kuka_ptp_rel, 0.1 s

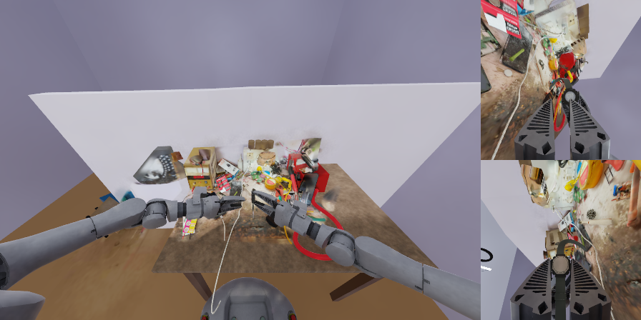R joints -64 -66 -33 -117 138 -7 19, 467 -45 150, 67 73 -11, -18 1 -98, 49. L joints 36 73 46 -109 -128 31 -12, 451 31 138, 35 -88 -32, 0 -34 94, 40. Base. Camera 54 26 663, 82 0 -58, -1 -100 -2

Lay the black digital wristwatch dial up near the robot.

R: GRIP(38.9)
L: PTP_REL {A1 1.90, A2 0.15, A3 0.01, A4 0.04, A5 -1.69, A6 -0.55, A7 -2.50}
L: GRIP(42.3)
